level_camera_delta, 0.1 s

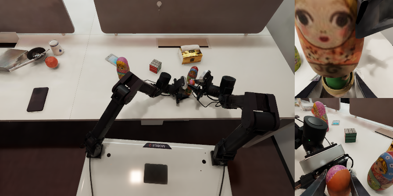R 255 752 543, -77 27 57, 60 1 80, 34. L 253 848 543, 96 29 0, 1 -1 -100, 52. Camera 866, 1 86 51, 100 -1 0

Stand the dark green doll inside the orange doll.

R502512499504500505486 L500500500500500501471
